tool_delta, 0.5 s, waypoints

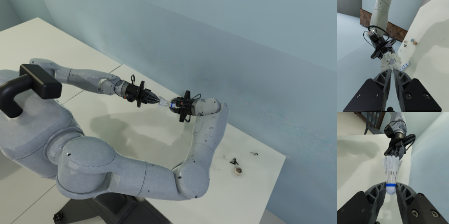R 28 708 580, -68 52 53, 23 -53 82, 22. L -48 701 608, 94 12 -31, -22 93 -30, 4. Camera 883, 1 80 60, 100 -1 0

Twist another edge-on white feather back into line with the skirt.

R501500499500500500478 L496500501500500508496
